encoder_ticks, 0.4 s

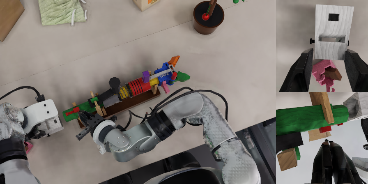R joints -80 -6 91 -6 -76 21 68, 296 145 136, 76 46 -45, -40 89 24, 0. L joints -93 72 -115 33 -40 0 -71, 302 266 101, 1 -16 -99, -99 -13 1, 38. Camera 66 65 940, 28 -10 -96, -33 -94 0
1133,1975,3080,1985,1187,2284,2822,0,989,2871,744,2420,1592,2044,1239,38

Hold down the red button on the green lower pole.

1126,1980,3079,1994,1183,2284,2826,0,987,2870,756,2422,1585,2044,1239,0
